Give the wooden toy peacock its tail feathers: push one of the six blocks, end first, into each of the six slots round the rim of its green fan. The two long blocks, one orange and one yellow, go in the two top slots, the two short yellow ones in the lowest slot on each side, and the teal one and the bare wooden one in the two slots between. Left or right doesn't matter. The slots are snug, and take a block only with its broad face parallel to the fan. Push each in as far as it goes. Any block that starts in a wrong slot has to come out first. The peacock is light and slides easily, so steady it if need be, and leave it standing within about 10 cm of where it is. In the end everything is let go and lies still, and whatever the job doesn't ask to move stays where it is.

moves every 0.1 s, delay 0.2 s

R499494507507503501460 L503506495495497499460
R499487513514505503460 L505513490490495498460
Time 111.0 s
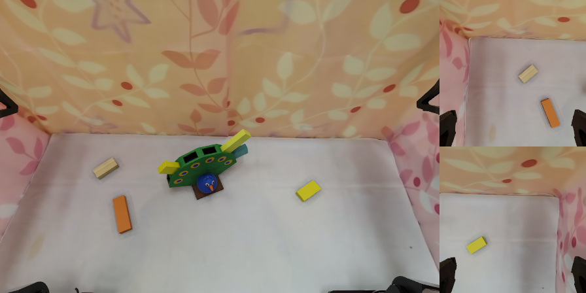C558 R590565306498587549600501503090 L413565304499588548600501500090

R493482519527510506479 L513534484480489496480
R487475524537514508500 L520552479472485494500
R474479521542515512500 L529568477466484491500
R468478521544516515500 L531573476464483490500
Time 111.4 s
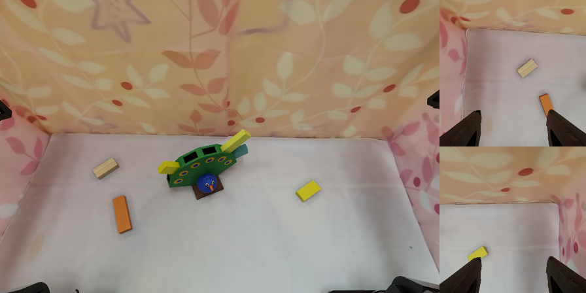C558 R589566307500579561600504495050 L417572303500593537600498505050

R459486518541512520500 L534573475464482490500
R453490517538509523500 L537571473463482489500
R442494515533500528500 L539569473462482488500
R432497512529492531500 L540567475462482488500
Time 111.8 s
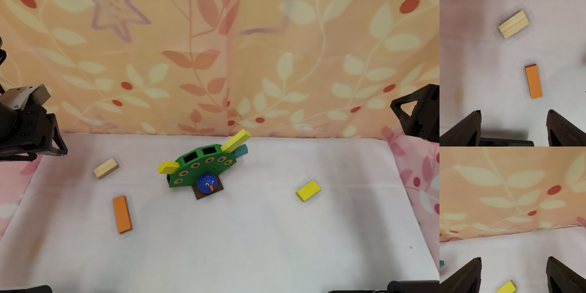C558 R574571308494556583598520494050 L427597297506600500598494519050

R424499508521482534500 L537561477465484489500
R417501503515473535500 L534556479468486491500
R418499501509468536500 L525547485481491495500
R419502498504464535500 L519542489492495498500
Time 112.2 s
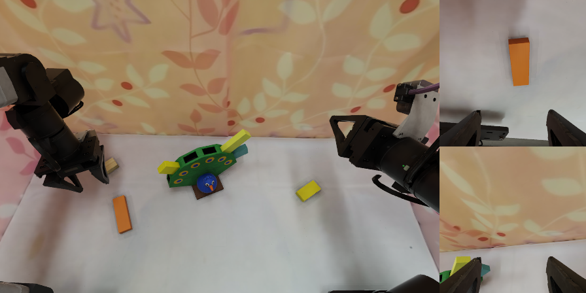C558 R549583308464538585587547516050 L438622292519591463594494535050

R430505502502471530500 L511529487496497500500
R439505505502479526500 L505521486495498501500
R450505509504492518500 L501510485492498501500
R459505513507502511500 L500502482490498501500
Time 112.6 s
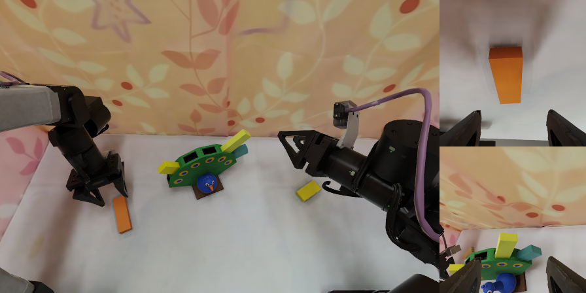C558 R531596309438536570570566527050 L441631290520590462593494536050

R466505510507503507500 L500498483490499501500
R472509508505503505500 L500497483491499501500
R480508508503501503500 L500497483491499501500
R484506507502500502500 L500497483491499501500
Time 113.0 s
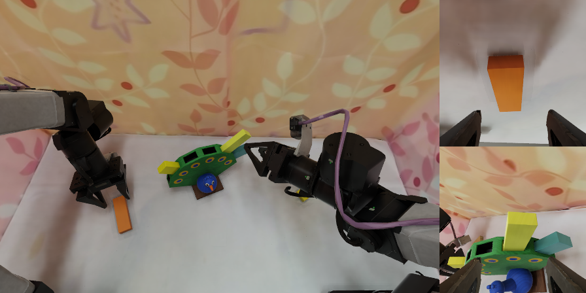C558 R518608309435537566567570527050 L441633290520590461593495536050

R489499506502500502500 L500497483491499500500
R492492505503500503500 L500497483491499501500
R492486506504500504500 L500497484491499501500
R493484506505500504500 L501496486492499500500
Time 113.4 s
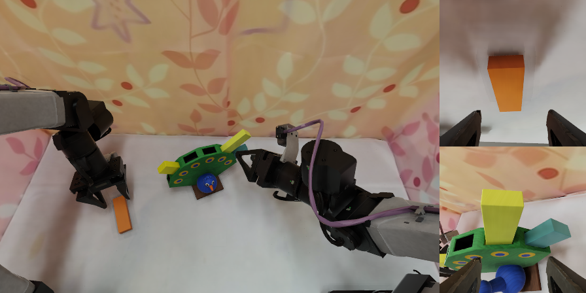C558 R517613309435541564568569525050 L441633289520589460593495536050

R493484506505500504500 L501497491495499500500
R493484506505500504500 L501497495
R493484506505500504500 L501499498
R493484506505500504500
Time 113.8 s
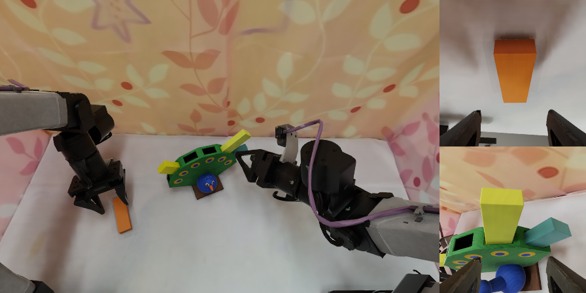C558 R517613309435541564568569525050 L441632286520587454593498537050

R494486505505500503500
R496491504503500502500
R498497502
hold
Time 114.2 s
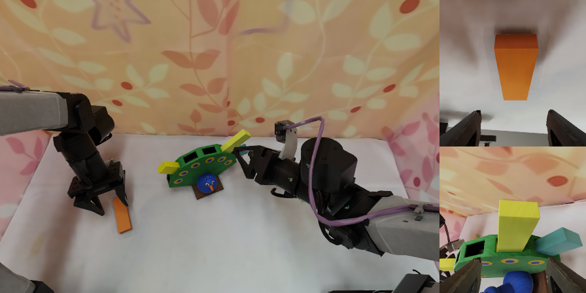C558 R515609311434536566566570528050 L441632285520586454593498538050

hold
hold
hold
R498501502501500501500 L501507500
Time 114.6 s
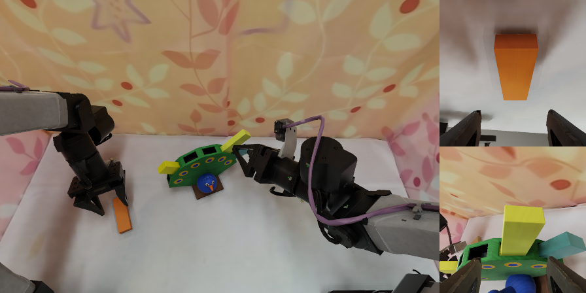C558 R515609311434536566566570528050 L441632285520586454593498538050

R497502505502500502500 L502515499
R496501505503500502500 L502521500
R497498504503500502500 L502523503
R498495503503500502500 L501520506
R497496504503500503500 L501516507
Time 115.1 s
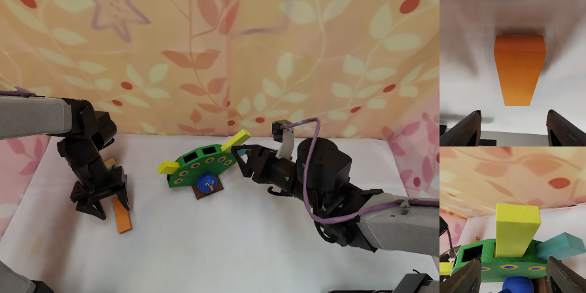C558 R514610312434534566565570529050 L442637283520586452593499537050

R496499505503500502500 L501514507
R496500504 L501511506
R495499505 L500508504
R494497505 L500505504
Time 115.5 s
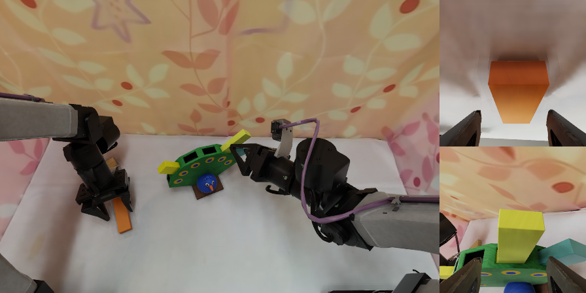C558 R513611313433533567564571529050 L442640284520586453593499538050

R496498504 L500504503
R496500504498500499500 L500504503
R496502504496500497500 L500504503
R496504504495500496500 L500503502
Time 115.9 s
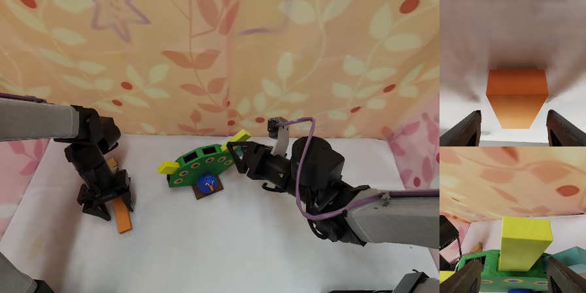C558 R511610314433531567564571531050 L442640284520586454593498538050

R499508500495500496500 L500502501
R502511497496499496500
R503510497496499497500
R502508497497500497500
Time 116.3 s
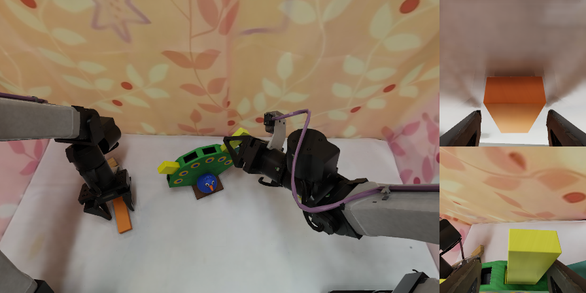C558 R510609316433533567564570530050 L442641285520587455593498537050

R502508497497500498500
R502505498
R501503498
R501502499
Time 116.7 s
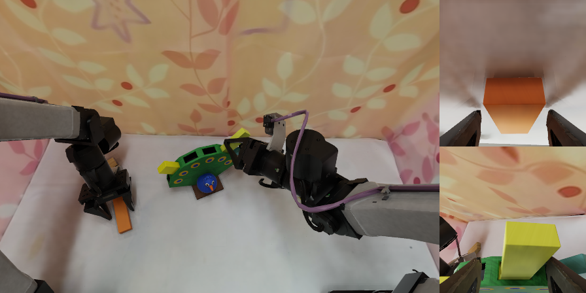C558 R510611316434535566566570528050 L442641285520587455593498537050

hold
hold
hold
R501500500500500500460 L500500500500500500460
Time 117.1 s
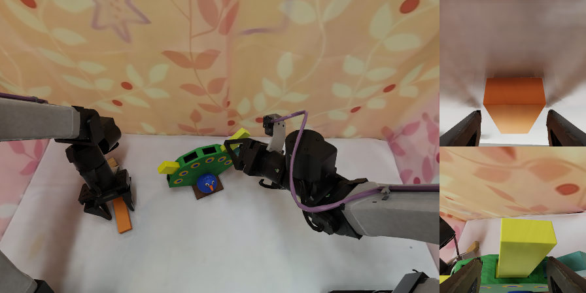C558 R510611316434536566566570528050 L442641285520587455593498537050

R501500500500500500460 L500500500500500500460
R501500500500500500469 L500500500500500500469
R501499500500500500473 L500500500500500500473
R501499500500500500473 L500500500500500500473
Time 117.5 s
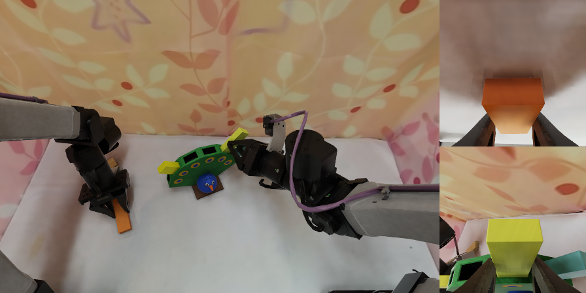C558 R510611316434536566566570528028 L442641285520587455593498538027

R500500499500500500473 L500500500500500500473
R500499499
hold
R502499501 L500494500
R504498503 L500488500
R505496503 L500478500
R505495502 L500470500
R504495502 L500470503
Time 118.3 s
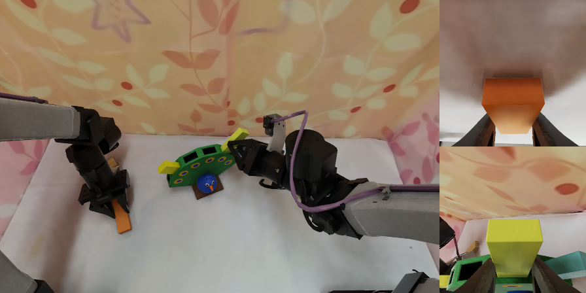C558 R511611316434536566566570527028 L442640284520586453593499538027

R504495502 L500477503
R505494503 L500485501
R506492504 L500489500
R507490504 L500490502
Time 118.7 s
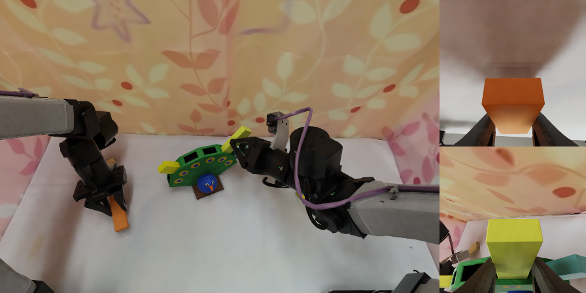C558 R512610316434536566566570527028 L442636285520586454593498538027

R506491504 L500490502
R506491504 L501491503
R505491505 L501494503
R505490505 L500497502
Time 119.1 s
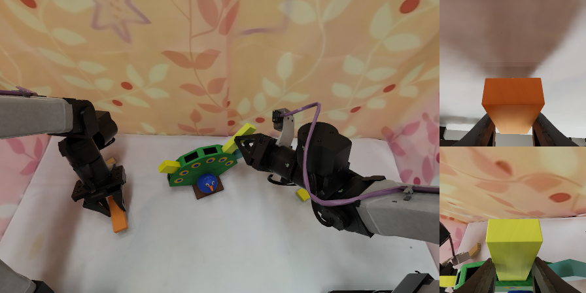C558 R515608317434537566565571526028 L442634285520587454593498538027

R504490505
R502488505
R501486506503499500490
R500487506503499500490
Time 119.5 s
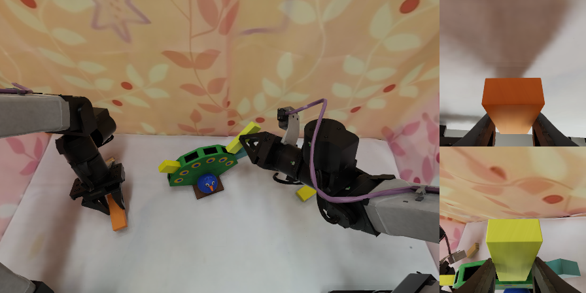C558 R517607317435538565566571525028 L442633285520587454593498538027

R499488505503499500490
R498490505503499500490
R497490505504499500490
R497489505504499501490
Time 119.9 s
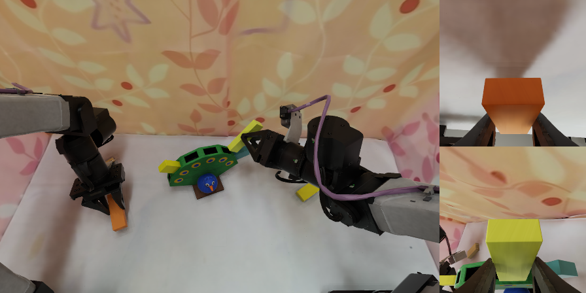C558 R518607317435539565567570525028 L442633285520587454593498538027

R497489505504499501490
R498490505503499501490
R499493503
R499496502
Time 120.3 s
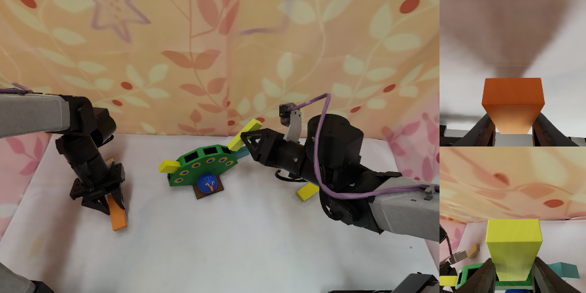C558 R517605318434537566566570527028 L442633285520587454593498538027

hold
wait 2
R501503497498500495490
R502508494496500489490
R500504492496501481490
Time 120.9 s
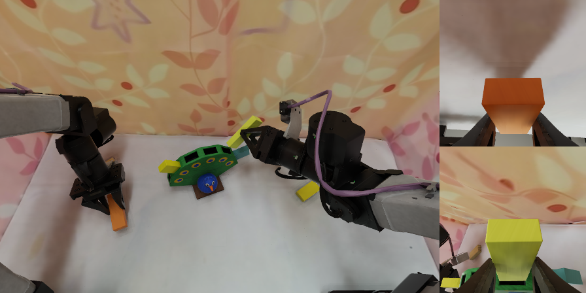C558 R517604318434538565567569528027 L442633285520587454593498538028

R499501491497502474490
R493497489499501467490
R493496489501502461490
R492500490503501456490
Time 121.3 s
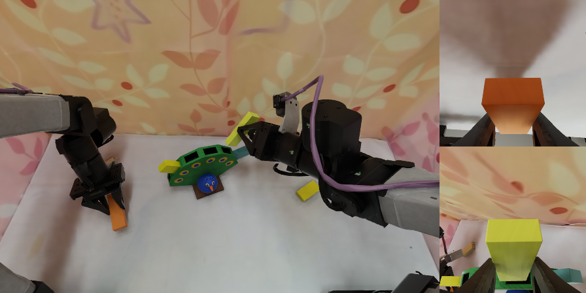C558 R514598318440546565576557530027 L442633285520587454593498538028

R493504491504501453490
R495514493504500455490
R496521494503500456490
R498522495502500464490
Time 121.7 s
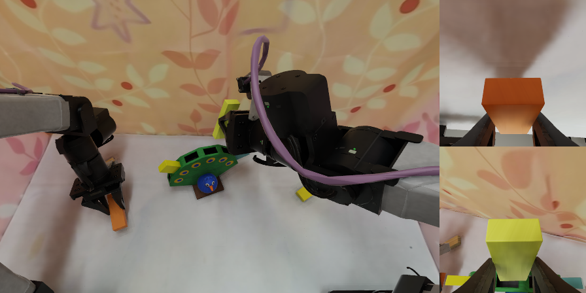C558 R503589316456558569590522538027 L442633285520587454593498538028

R496517497502500472490
R493515498502500485490
R489515498501500494490
R493516497500501497490
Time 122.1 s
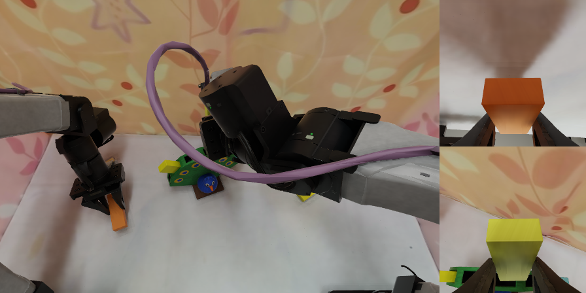C558 R498590315467564570591502542027 L442633285520587454593498538028

R496515498499501497490
R499513499499501497490
R500512499499502497490
R500512499499502497490
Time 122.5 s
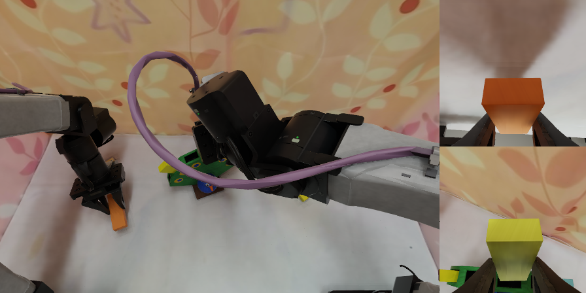C558 R497591314466564569590501543027 L442633285520587455593498538028

R500512499499502497490
R500512499499502497490
R500511499499502497490
R501507500
R502503500
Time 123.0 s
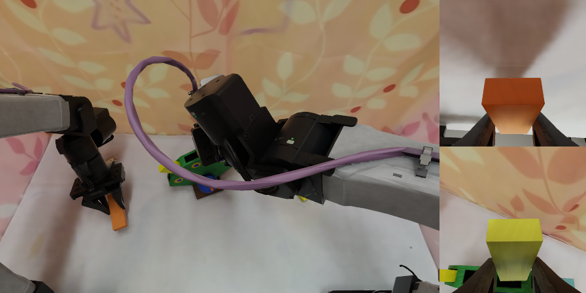C558 R496594314468565569591499542027 L442633285520587455593498538028

R502501500
hold
hold
hold
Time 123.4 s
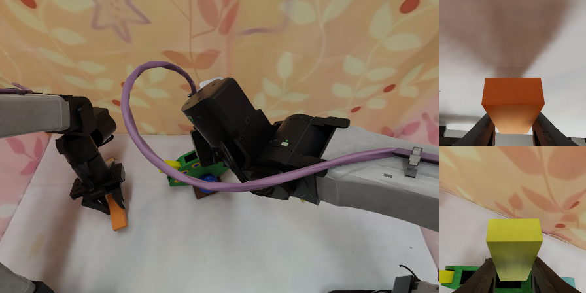C558 R497594314469565570591499541027 L442633285520587455593498538028

hold
hold
hold
hold
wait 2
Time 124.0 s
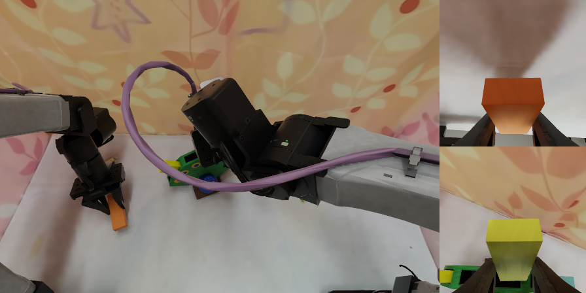C558 R497594314470565569591499541027 L442633285520587455593498538028

R502502497499501500490
R503504495498503500490
R504506493498504499490
R504507495498504499490
R503508497499503499490
R501508500
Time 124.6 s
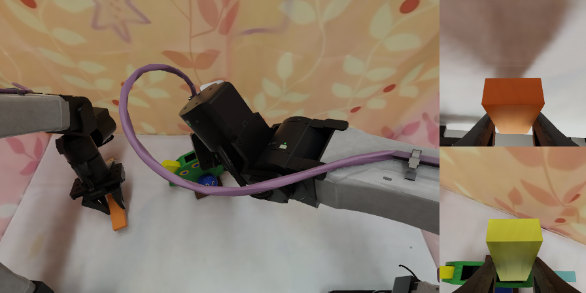C558 R497595312471567569592499539027 L442633285520587455593498538028

R498509501
R498509501
R499506501
R500502501
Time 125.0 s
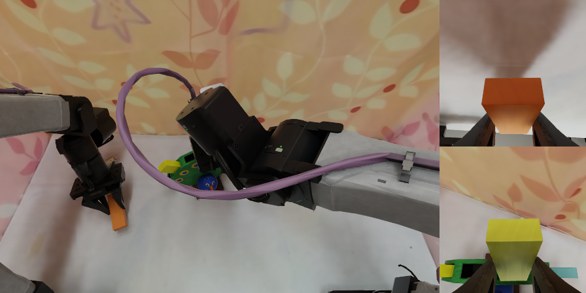C558 R497597312473568569592499538027 L442633285520587455593498538028

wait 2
R500500503
R500500505501501502490
R498501504
R496501502
R497504502
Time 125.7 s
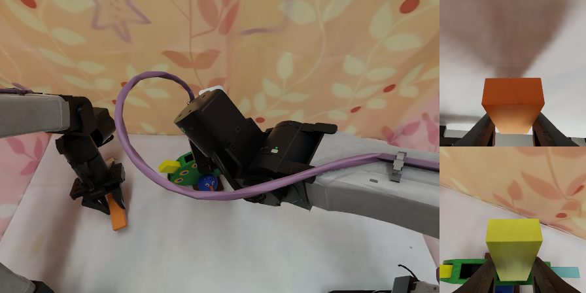C558 R496597312473567569593499538027 L442633285520587455593498538028

R497505501
R498505501501500502490
R499506500502500503490
R501508498505501509490
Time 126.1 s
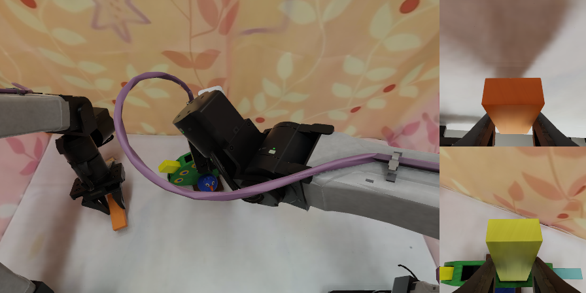C558 R496598312473567569593499537027 L442633285520587455593498538028

R503508497508502515490
R504509495509502519490
R503509496508503518490
R502509498507503517490
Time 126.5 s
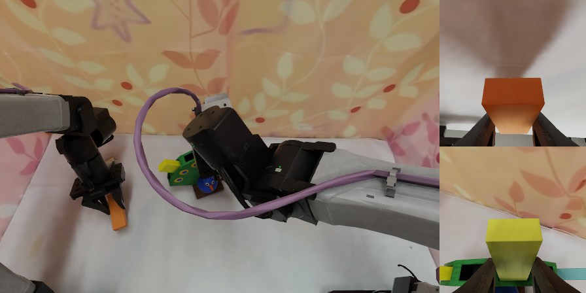C558 R497600311467558574593507536027 L442633285520587455593498538028

R500506499505502512490
R501504499504502510490
R501503499504501509490
R502505498504501509490
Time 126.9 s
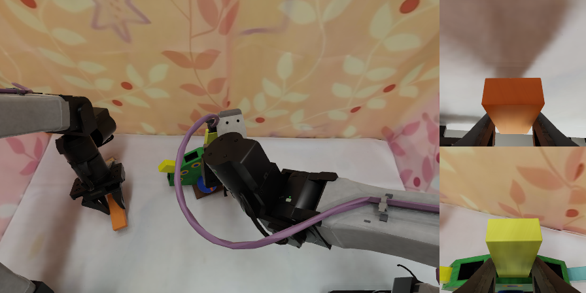C558 R498603310462550578592517534027 L442633285520587455593498538028

R501505498503501508490
R500504498502500505490
R500504499
R499504499
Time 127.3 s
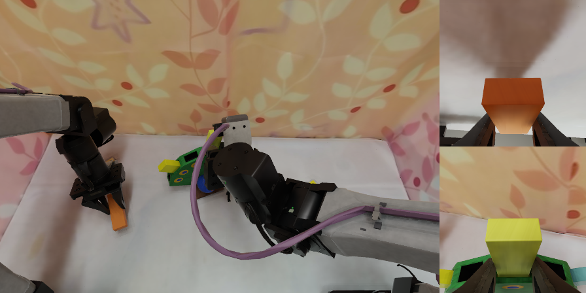C558 R499604310460543581592523533027 L442633285520587455593498538028

R499504499
R499504499
R499504499
R499504499
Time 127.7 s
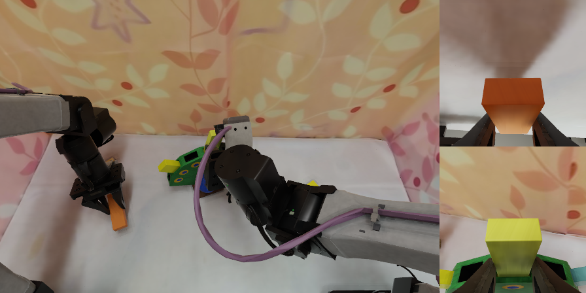C558 R499604310460542581591524533027 L442633285520587455593498538028

R499504499
R499504499
R500504499
R500503499
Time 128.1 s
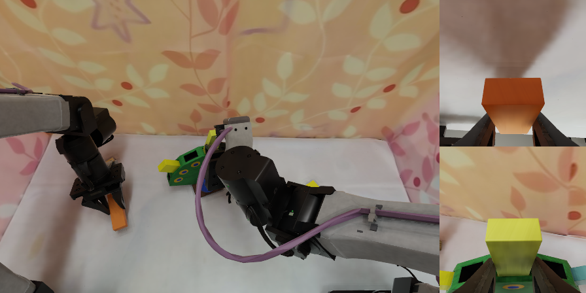C558 R499604310460541582591524533027 L442633285520587455593498538028

R501503499
R501503499
R501503499499499499531 L499489496499500502490
R500503499499499499531 L499477493497500503490
R501500499500500499527 L499462500509503512490
R502492502502502501500 L499450508522506520490
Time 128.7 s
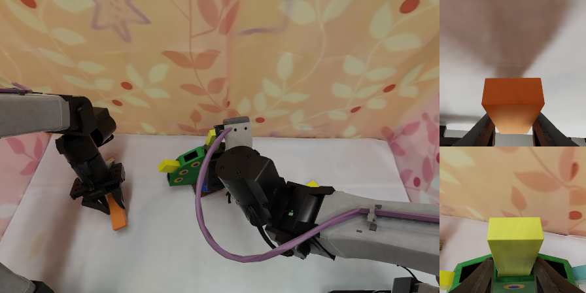C558 R498605309458543580591524535056 L442632285520587454593499537028

R505489499502503500500 L505435515535510526490
R508489496502503499500 L507429520540510528490
R514488486501502498500 L514428528544508526490
R519484478500502498500 L518430534547506524490
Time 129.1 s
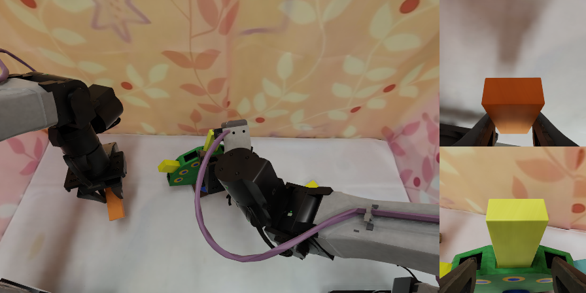C558 R499607309459545579591523535058 L447614289499598482597505525028

R537490475493495494500 L527432540550503518490
R553499476486488489500 L533432544553501514490
R568505477481485489500 L544441548554496504490
R574507476478483489500 L553448551554492496490
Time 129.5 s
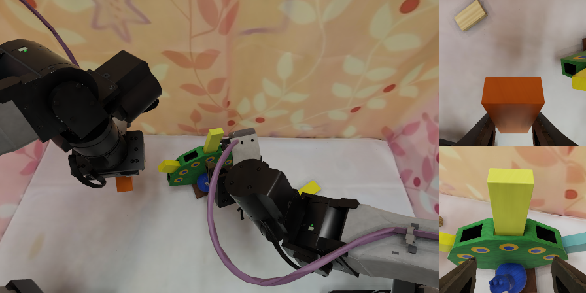C558 R507606301456552573590522538058 L459594297482594527598514515027

R570505472478482492500 L552472545546486490490
R565503468478481494500 L551491540538483486490
R561501467479483495500 L538508529527484488490
R558496468480485496500 L527517520519486491490
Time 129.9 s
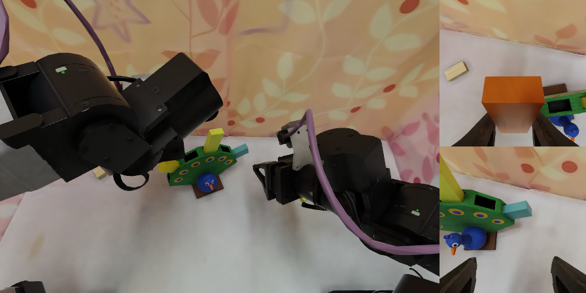C558 R533605299455568558588525540058 L476587307482577562597505522027

R557487473484490497500 L516517511511491495490
R557482476487494497500 L511515507506496498490
R553481480494499497500 L505507505504498499490
R549482485499502496500 L501502503504498500490
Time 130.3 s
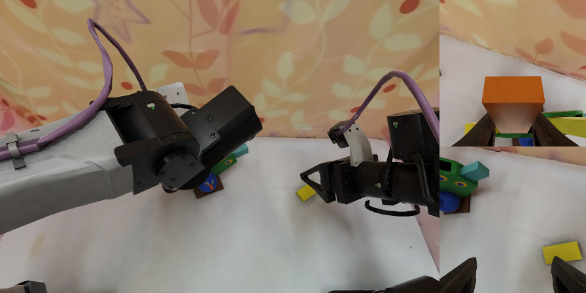C558 R555604295457579543589530534058 L483594310480572566595499530027

R538484491504501497500 L500500503504498500490
R532483497507499497500 L499499503504498500490
R522483500508498497500 L499499503504499500490
R518484502507497497500 L499499503504499500490
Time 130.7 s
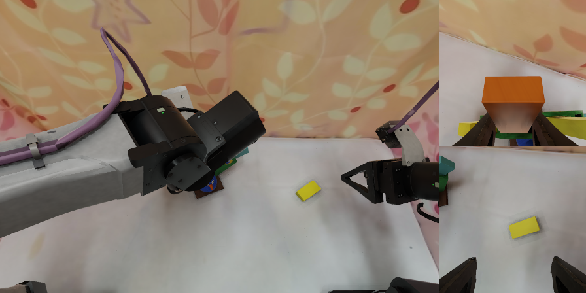C558 R572602292462581545592529525058 L484595310480572566595498531027

R510486503506497497500 L499499503504499500490
R506487504505498497500 L500498503504499500490
R502487503505499498500 L500497503504499500490
R502487503505499498500 L500497503504499500490
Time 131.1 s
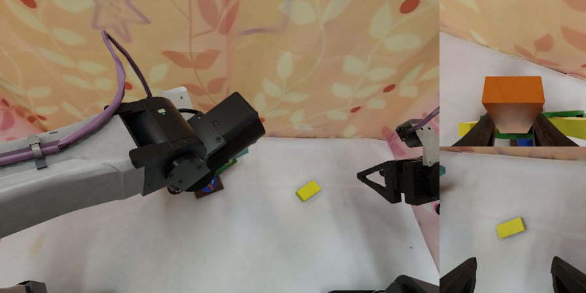C558 R576601293463581546593528526058 L484595310479571567595499531028

R502487503505499498500 L500498502
R502487502505499498500
R502487502505499498500
R501487502505499498500
